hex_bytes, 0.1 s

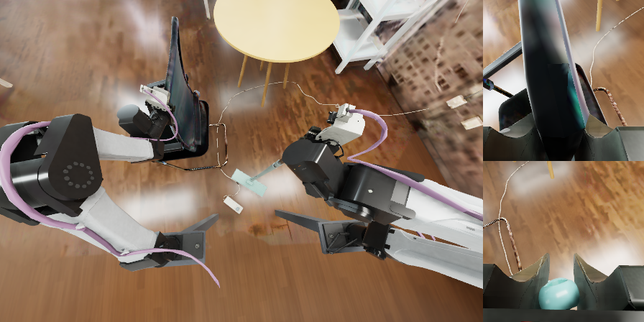R 202 376 176, 24 40 89, 96 7 -29, 23. L -283 480 376, 16 17 97, 93 30 -21, 19. Camera 1452, 2 96 28, 100 -2 0

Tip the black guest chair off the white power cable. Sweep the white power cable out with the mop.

7A47A97FA84F7B87C8FFF8017FF805800800800FFF
